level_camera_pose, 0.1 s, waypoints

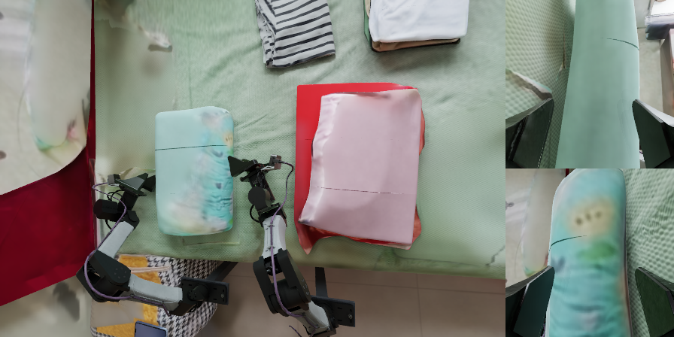R -263 783 67, -45 14 88, 25 97 -3, 87. L -643 776 8, 40 14 90, 22 -97 5, 86. Camera 855, -26 97 4, 97 26 0
R434696267455514588525597497087 L339694252540514590522403505086

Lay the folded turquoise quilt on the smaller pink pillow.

R424696261449515585525597499087 L351694256544514589523403504087
